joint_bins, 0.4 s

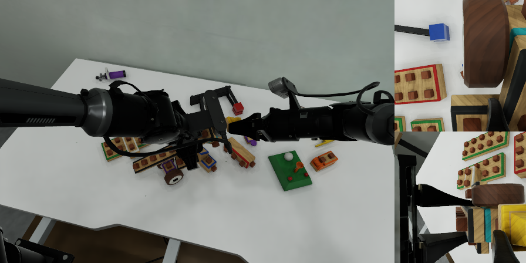R joints 13 114 -60 84 56 -80, 345 -45 208, 12 87 -48, 53 -47 -71, 31. L joints -42 103 -58 27 27 -2, 316 50 174, 42 -15 -90, -83 -47 -31, 31. Camera 21 -22 643, 56 12 -82, 21 -98 0

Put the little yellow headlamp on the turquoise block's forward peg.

128 128 128 128 128 128 0 128 128 128 128 128 128 0
